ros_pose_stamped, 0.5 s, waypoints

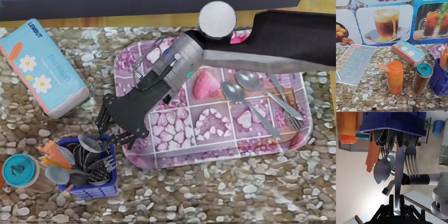R 344 102 279, -40 90 -16, -90 -42 -9, 11. L 259 442 258, 76 -28 -58, -36 -93 -2, 69. Camera 178 53 959, 25 -9 -97, -35 -94 0
right_pose: {position: {x: 0.3440, y: 0.1019, z: 0.2792}, orientation: {x: -0.658, y: 0.383, z: 0.527, w: 0.377}}
right_gripper: {position: 0.0106}
left_pose: {position: {x: 0.2590, y: 0.4419, z: 0.2580}, orientation: {x: 0.872, y: -0.170, z: 0.453, w: 0.075}}
left_gripper: {position: 0.0694}

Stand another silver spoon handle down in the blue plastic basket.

right_pose: {position: {x: 0.3513, y: 0.1043, z: 0.1937}, orientation: {x: -0.667, y: 0.365, z: 0.521, w: 0.388}}
right_gripper: {position: 0.0077}
